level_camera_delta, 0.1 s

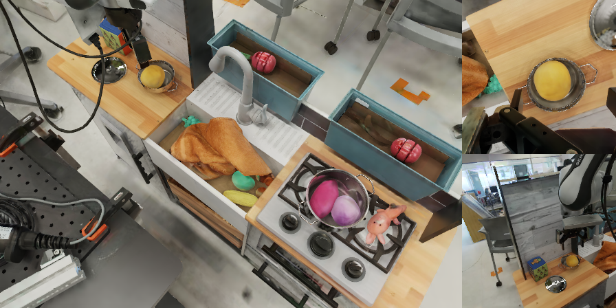R -225 636 586, -2 100 0, -51 -1 86, 88. Camera 766, 0 90 44, 100 0 0

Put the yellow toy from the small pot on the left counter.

R506501504500501498500
